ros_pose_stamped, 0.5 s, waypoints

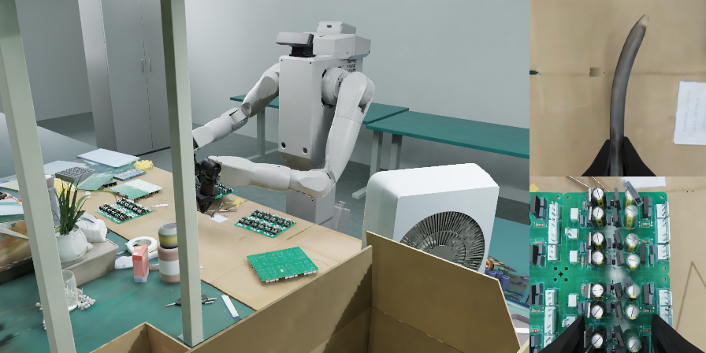R 378 -365 82, 6 50 -87, 99 -11 0, 48. L 520 -179 71, 1 -26 -97, -100 1 -1, 9. Camera 1692 1201 876, -70 -62 -34, -66 75 0
right_pose: {position: {x: 0.3775, y: -0.3655, z: 0.0824}, orientation: {x: -0.720, y: -0.643, z: -0.193, w: 0.172}}
right_gripper: {position: 0.0477}
left_pose: {position: {x: 0.5198, y: -0.1795, z: 0.0708}, orientation: {x: 0.698, y: -0.704, z: 0.096, w: 0.089}}
left_gripper: {position: 0.0086}

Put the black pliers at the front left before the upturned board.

right_pose: {position: {x: 0.4496, y: -0.2797, z: 0.0775}, orientation: {x: -0.710, y: -0.655, z: -0.190, w: 0.176}}
right_gripper: {position: 0.0278}
left_pose: {position: {x: 0.4843, y: 0.0146, z: 0.0688}, orientation: {x: 0.758, y: -0.639, z: 0.100, w: 0.080}}
left_gripper: {position: 0.0000}
